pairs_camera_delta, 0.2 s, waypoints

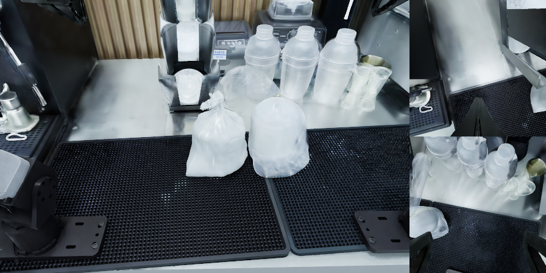R 323 -214 446, -15 33 93, 96 -17 22, 98. L -210 -202 460, 7 30 95, 99 11 -11, 0. Camera 427, 0 -76 -65

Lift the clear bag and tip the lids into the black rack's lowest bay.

R: position x=-38 y=+18 z=-17 rotation rx=+2.1 ry=-6.6 rz=-1.6 | L: position x=+11 y=+1 z=-3 rotation rx=+6.5 ry=+6.7 rz=+5.6
